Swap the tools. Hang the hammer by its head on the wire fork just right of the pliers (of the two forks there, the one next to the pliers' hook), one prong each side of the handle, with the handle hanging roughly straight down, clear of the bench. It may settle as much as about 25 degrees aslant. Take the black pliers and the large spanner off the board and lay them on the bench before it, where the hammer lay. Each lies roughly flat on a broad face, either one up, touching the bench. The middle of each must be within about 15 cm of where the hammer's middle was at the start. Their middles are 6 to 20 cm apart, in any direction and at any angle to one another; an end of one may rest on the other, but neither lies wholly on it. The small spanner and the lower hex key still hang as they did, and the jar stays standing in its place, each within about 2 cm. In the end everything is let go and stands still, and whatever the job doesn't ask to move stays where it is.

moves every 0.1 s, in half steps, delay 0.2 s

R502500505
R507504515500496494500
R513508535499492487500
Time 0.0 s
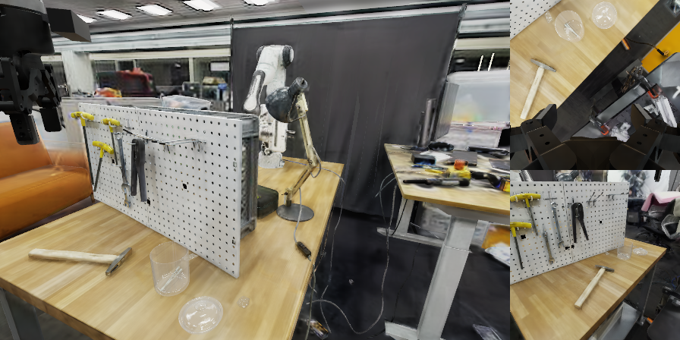C517 R420519342501600503535503406085

R516512555500486478500
R514514576499484474500
R509516595501482468500
R496518612504482465500
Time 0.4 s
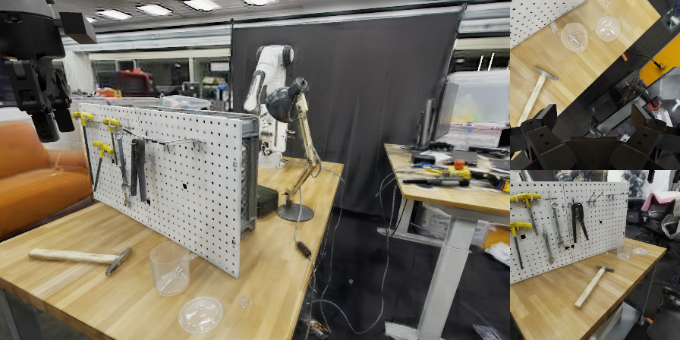C517 R423520351513599504542499409085

R480516627510480463500
R459516636514480463500
R439516639518480464500
R419514636522480465500
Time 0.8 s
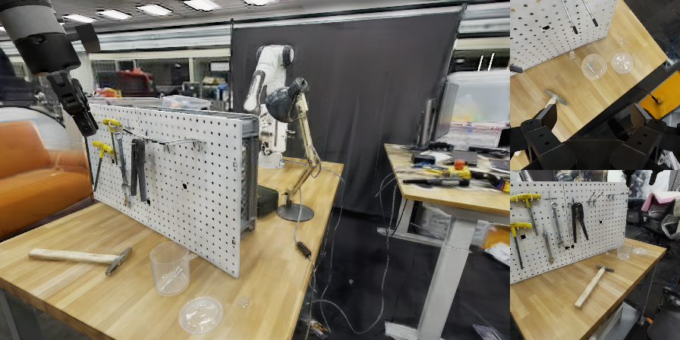C517 R420522374535593513551493415085

R399512627525480469500
R382512614528482472500
R374512596530486477500
R375512577529488481500
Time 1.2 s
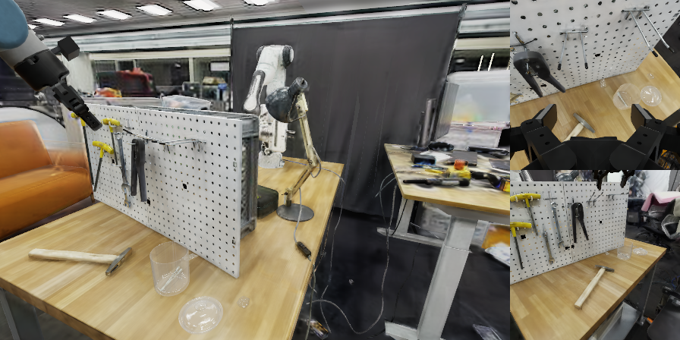C517 R403523398550580532560494420085

R383512556525488486500
R400512537521490489500
R421510524515492493500
R451510511510496497500
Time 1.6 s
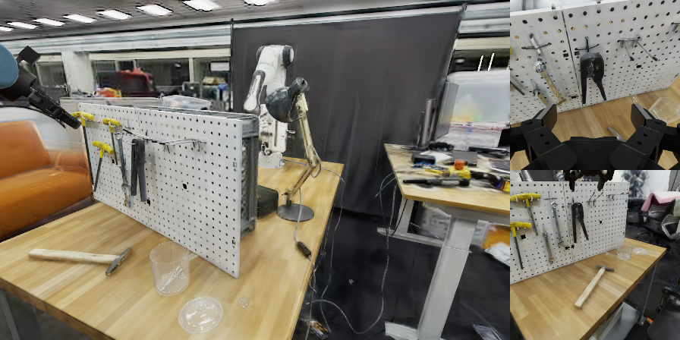C517 R382524410555567550566502425085

R478508502
R494508498
R499508497
R499508497
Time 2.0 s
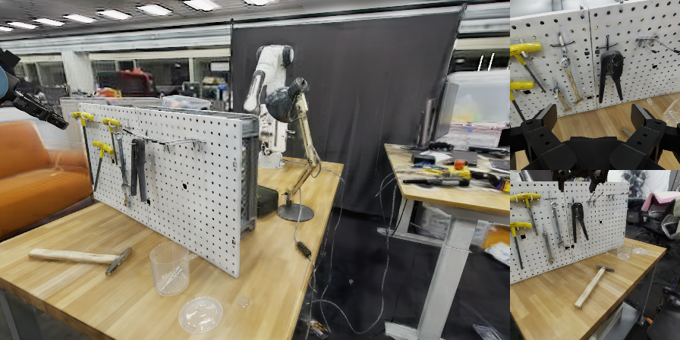C517 R376524412555564554567505426085

R499506497
R499506497
R501506498
R501504498
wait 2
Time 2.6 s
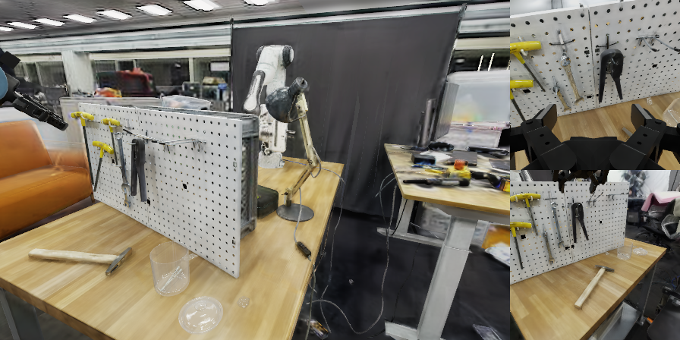C517 R376525412555565553567504426085

hold
R506510502504500495460
R512520507507498492460
R515528510510498491460
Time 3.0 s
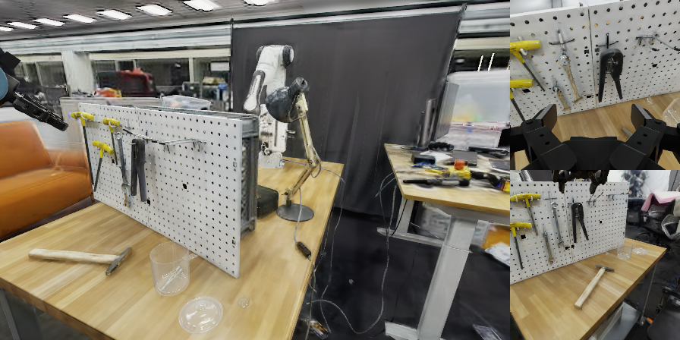C517 R377526412555563554567504426076

R517526511510498491460
R517526511510498491473
R518526509511498489481
R514520507507498492493
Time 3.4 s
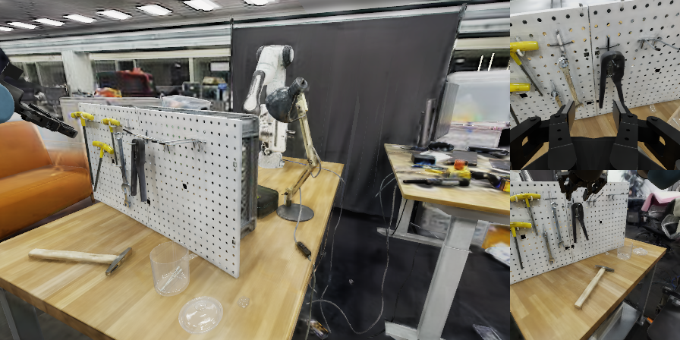C517 R379530414558557558569505427033

R514522507507498492500
R516522508509498493500
R518528509510498491500
R518526509510498491500
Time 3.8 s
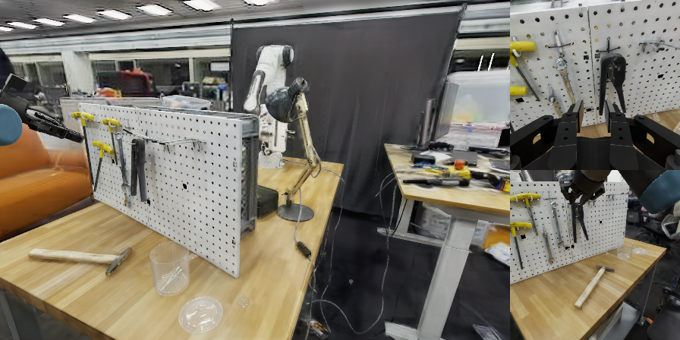C517 R381534415560550562570505429026

R519526511510498491500
R519528511510498491500
R516522508509500493500
R514522507507500492500
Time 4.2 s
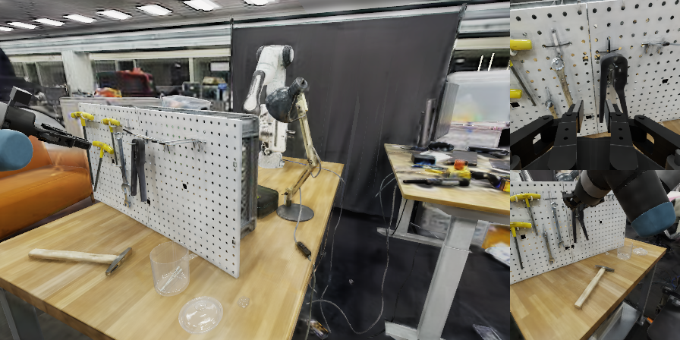C517 R384538417561543566571506430026

R514522507509498493500
R518526509510498491500
R518526509510498491500
R519526511510498491500
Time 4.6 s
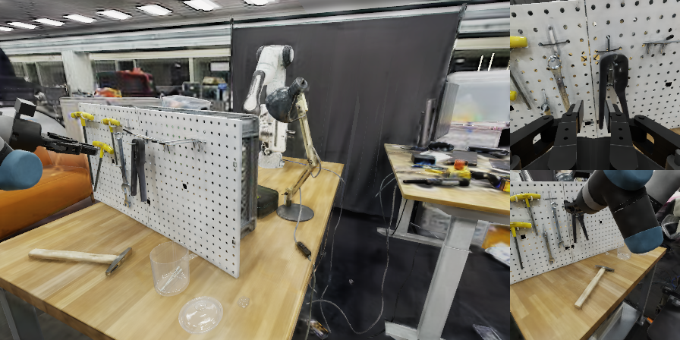C517 R387543419563536569572507431026

R519526511510498491500
R515518510509498493500
R514518509509498493500
R515518512509498493500
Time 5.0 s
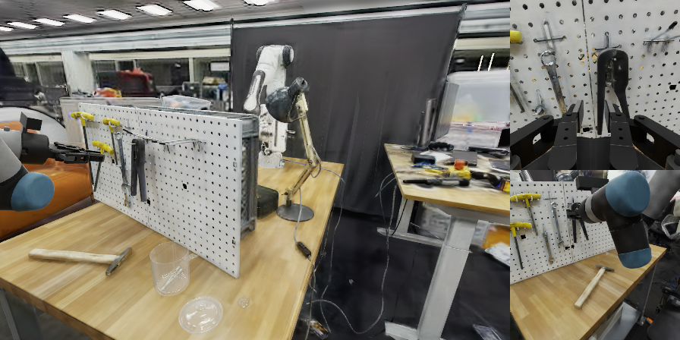C517 R390547420564528572573507432026

R517524513510498491500
R517524513510498491500
R517526513512498492500
R518524513512498492500
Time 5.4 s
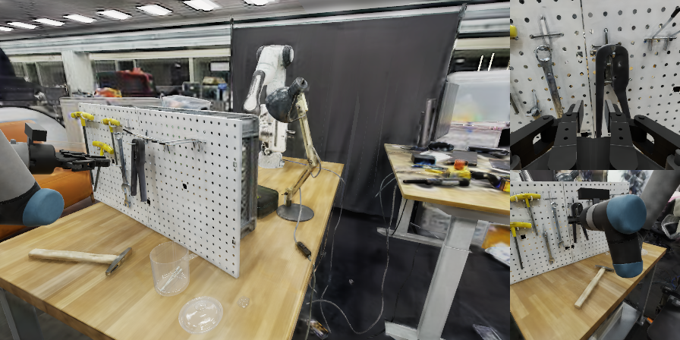C517 R392551422564521574575507434026

R515518512509498493500
R515516512507498492500
R516518515510498491500
R520522516512498490500
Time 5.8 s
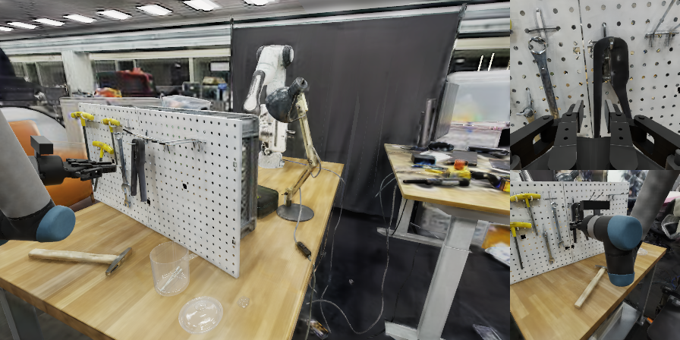C517 R395555423564513576576507435026

R520522516512498492500
R520520516510498491500
R518520515510498491500
R513514511507498494500
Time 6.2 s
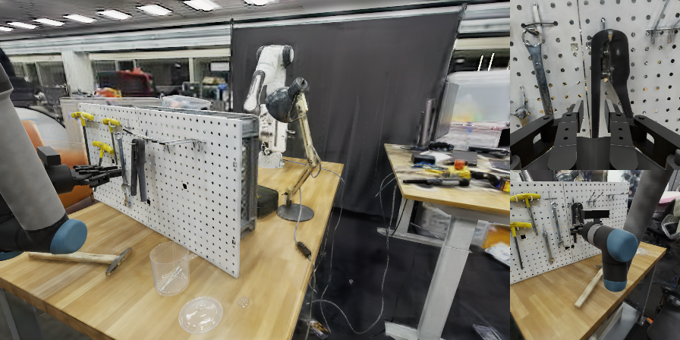C517 R398559426564504577577507436026

R512508513
R513502518
R516502521
R515502518
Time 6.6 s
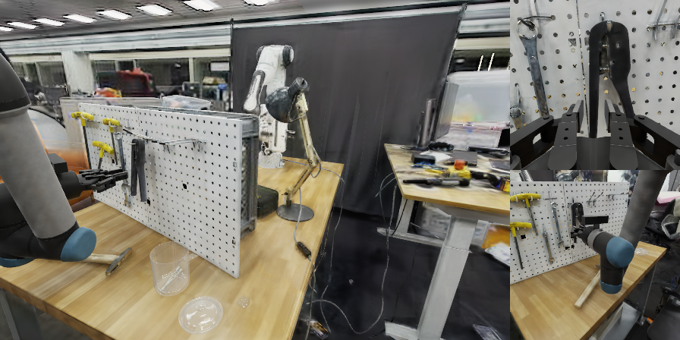C517 R401561428563501578577507437026

R513502516
R512502513
R510502512
R510502512
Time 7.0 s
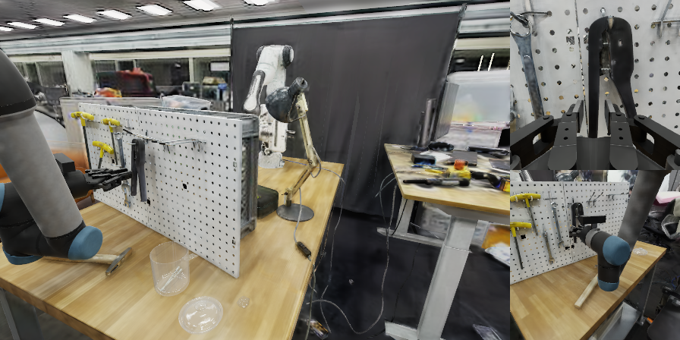C517 R403562431563501578577507437026

R508502512
R508502512
R508502512
R507502509
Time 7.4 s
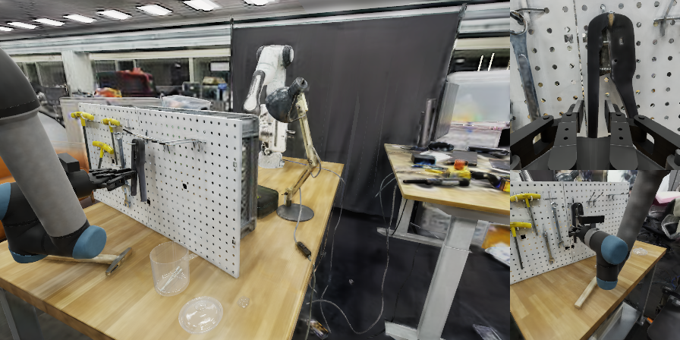C517 R404562432563501578577507437026

R507502509
R505502508
R505500508
R506500507
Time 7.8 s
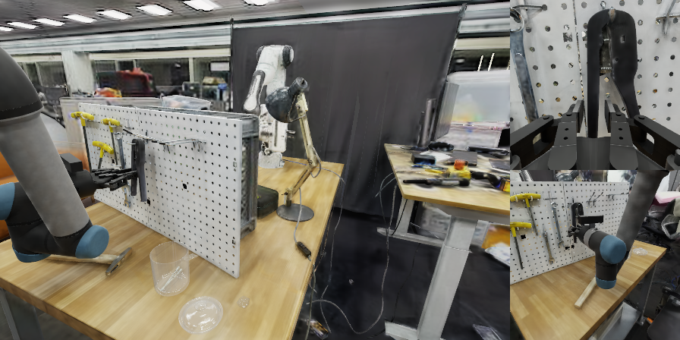C517 R405562434563501578577507437026

R506500507
R506500507
R504500506
R506502507
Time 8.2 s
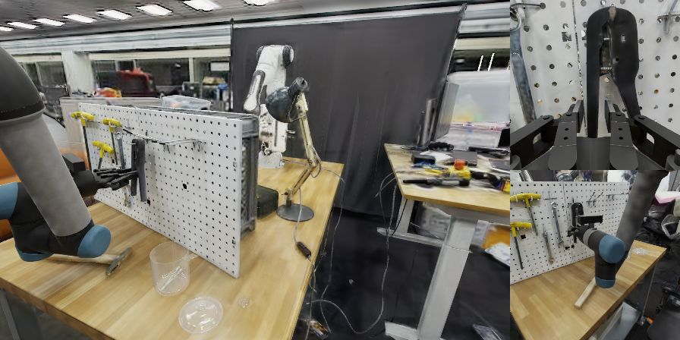C517 R406562434563501578577507437026

R505502508
R505502508
R504500508
R506500507
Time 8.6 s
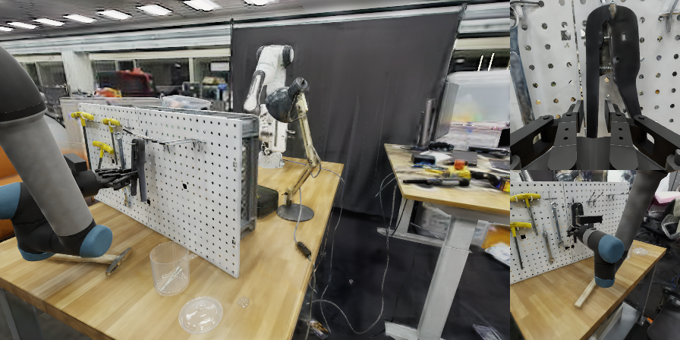C517 R406563435563501578577507437026

R504500506
R505500504
hold
hold
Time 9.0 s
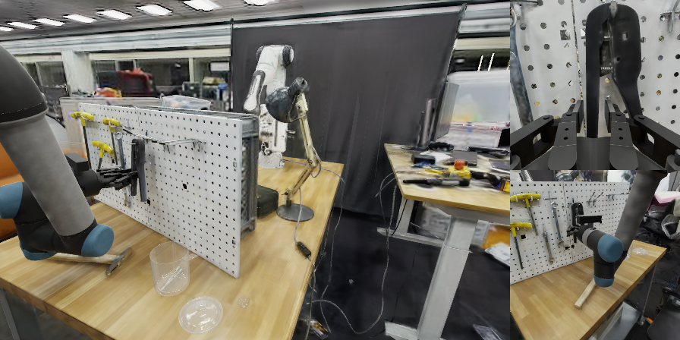C517 R407563436563501578577507437026

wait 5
R500500500500500500474
R500500500500500500474
R500500500500500500475
R498500499500500500488
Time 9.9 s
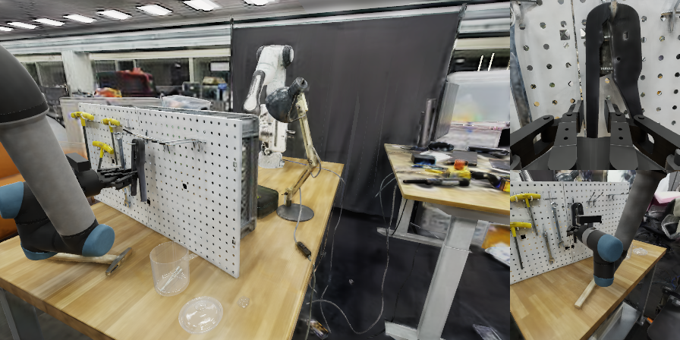C517 R407563436563501578578507437012

R498500499500500500487
R498500499500500500487
R499496497
R497494497
R495492492497500503490
R492492488492500505490
R487490482486500510490
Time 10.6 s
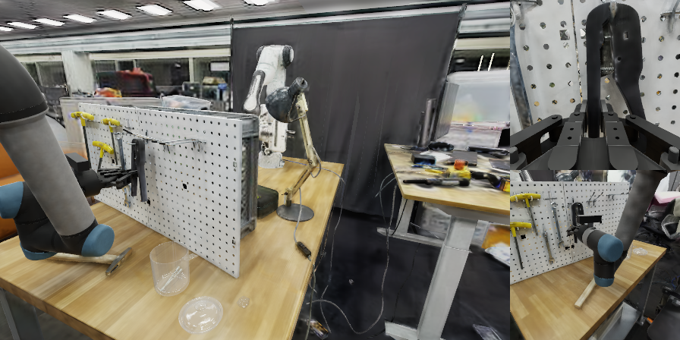C517 R407563435563501578578507437013

R485490482482500513490
R484488481482500515490
R485488482484500515490
R484488481487500512490
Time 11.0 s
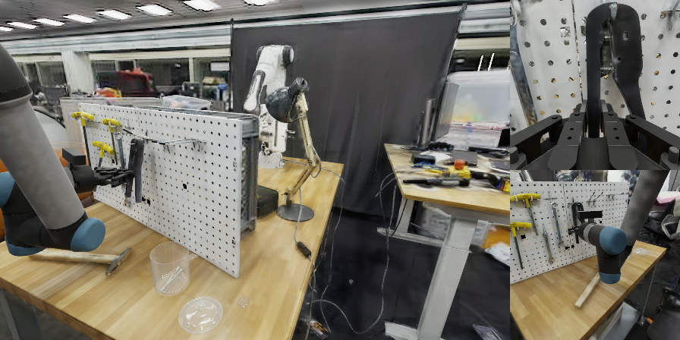C517 R405562433562515577577505437013

R484486479488500508490
R484486481489500507490
R486486480491500507490
R484486481493500508490
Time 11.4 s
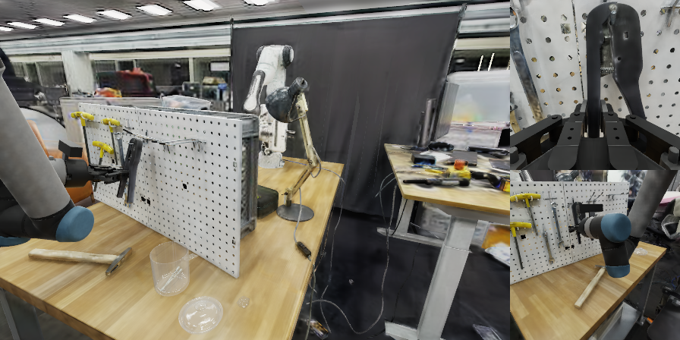C517 R402561429561526575577504436013

R484486479493500506490
R484484481494500504490
R485482482496500505490
R485480482497500503490
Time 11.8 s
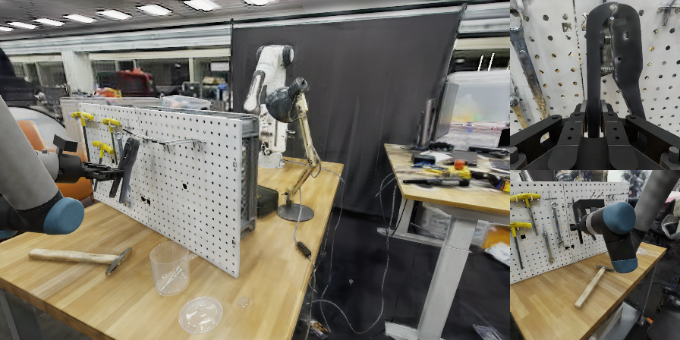C517 R400560426560532573577504436013

R487480482497500503490
R485480482497500503490
R484480479496500505490
R481480476496500505490
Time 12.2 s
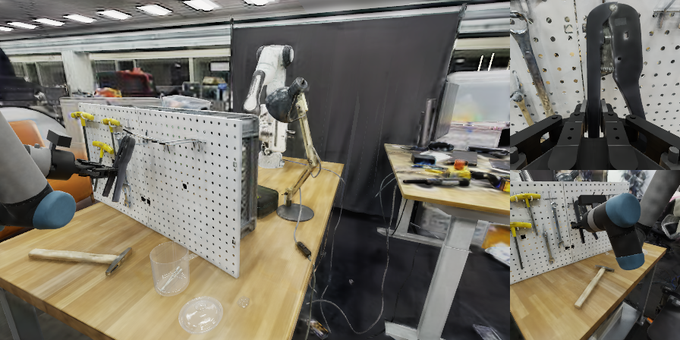C517 R398558423559536572577503436013

R482480474493500506490
R482480474493500506490
R482478474493500506490
R481484478493502506490
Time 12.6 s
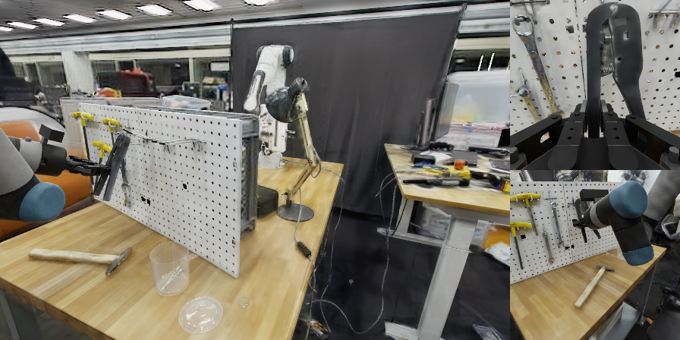C517 R395556419558541570576503436013

R480490480493502506490
R479504488494508511490
R479514494494512515490
R477518500493516519490
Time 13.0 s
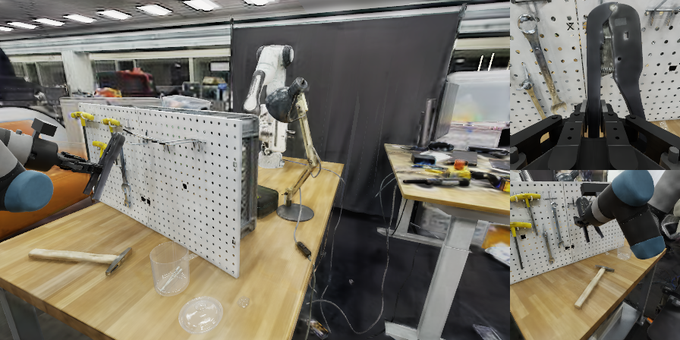C517 R392555416557547567575503434013

R483512500496514516490
R482512502497512514490
R484516503497512514490
R482520504494514515490
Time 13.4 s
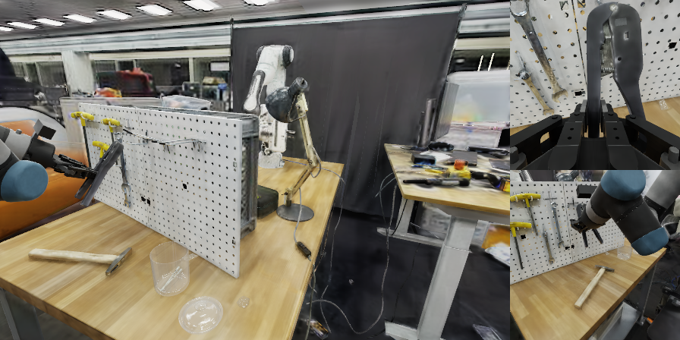C517 R388561416557557559568508427013

R482518504494516515490
R488506504498510510490
R487506506498510510490
R487510506498510512490
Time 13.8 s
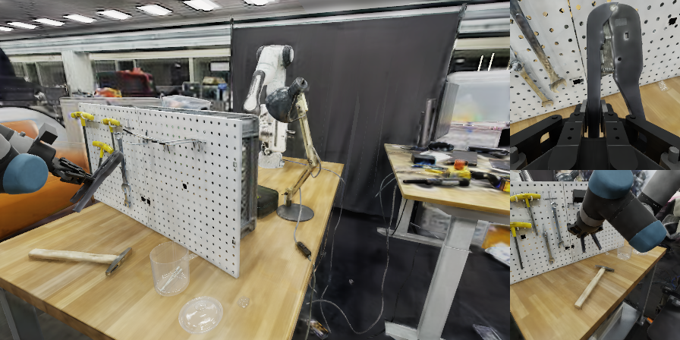C517 R385565416556564552561510421013

R481518506496514516490
R481520506496514516490
R487508506498508510490
R487510506496508511490
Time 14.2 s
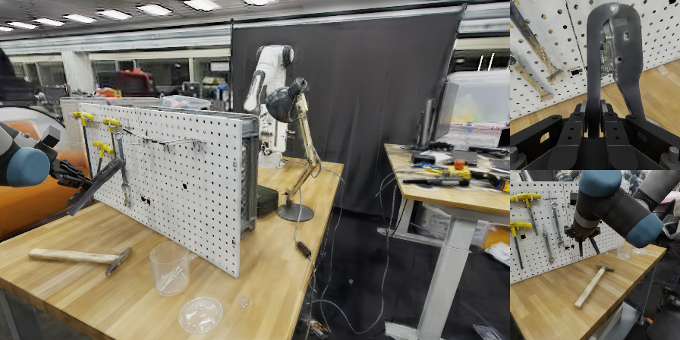C517 R383569417555570546554512417013

R485514505495510513490
R482522508494516517490
R482520508496514516490
R487512506498508510490
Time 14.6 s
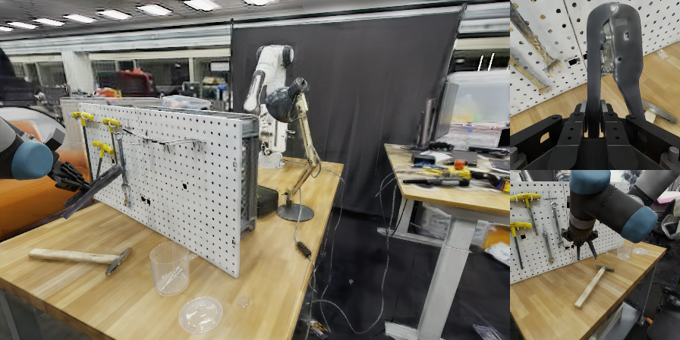C517 R380572418552576540548513413013

R487512506498508510490
R486518508496510509490
R482524508495512513490
R482526508495512513490
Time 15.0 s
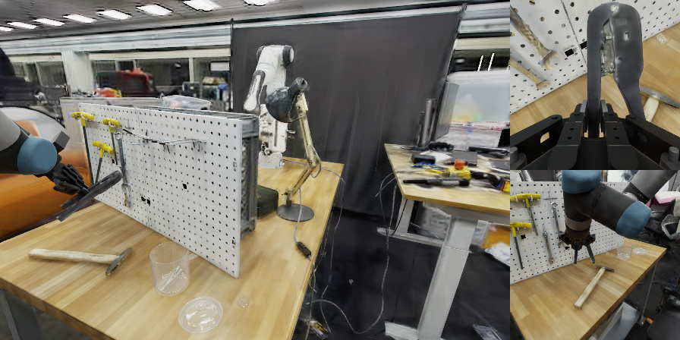C517 R378576419548581534541514410013

R483520506495510513490
R484522509496512511490
R484522509496512511490
R485526511495512513490
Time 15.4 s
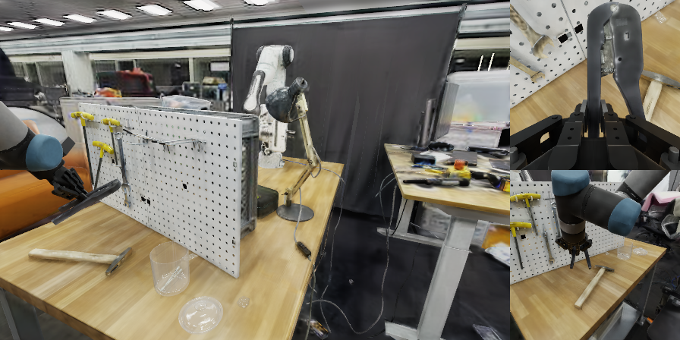C517 R375581419544585528534513407013

R483524511494512515490
R486522510495510513490
R486522510496512511490
R486524510496510511490
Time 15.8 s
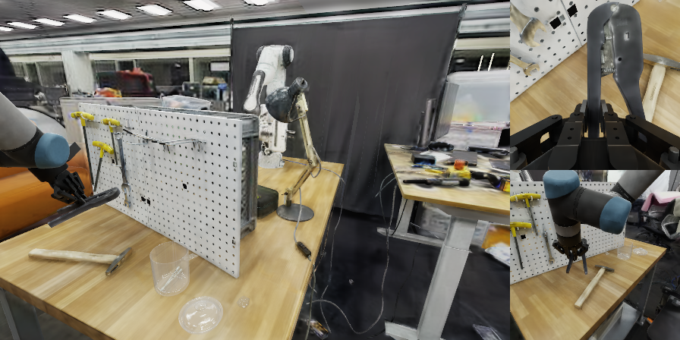C517 R372586421538590522525512404013

R485526511495512513490
R485526511494512515490
R488524510495512513490
R488522510495512513490
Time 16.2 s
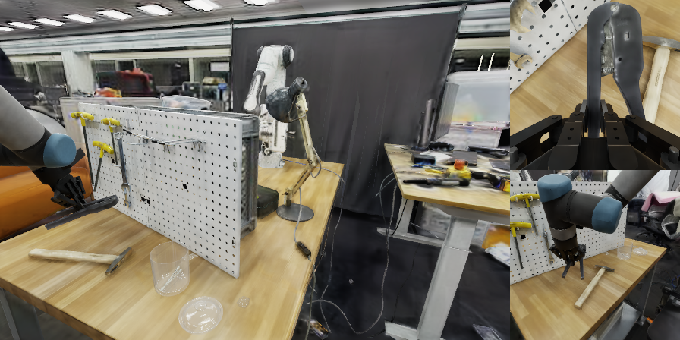C517 R369591423532593516518511402013

R486524510496512511490
R485524511495512513490
R485526511495512513490
R487522512495512513490
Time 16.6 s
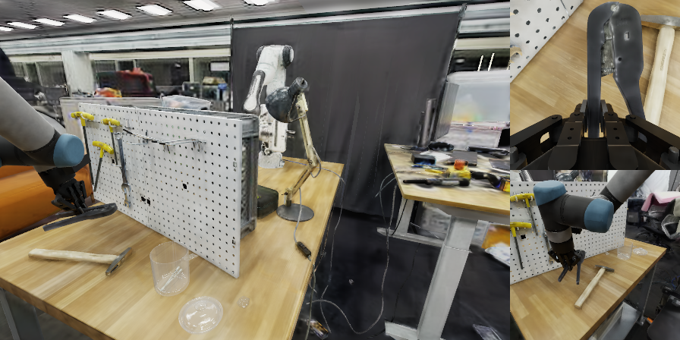C517 R366596424526596511510508401013

R486524510495512513490
R486524510495512513490
R486526510495512513490
R488522510496512511490
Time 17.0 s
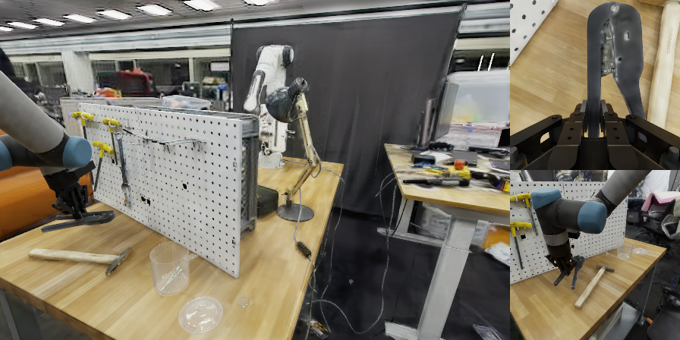C517 R364600426518598505502505400013

R488520510496510511490
R491514507497508507490
R495514507498504506490
R499514504
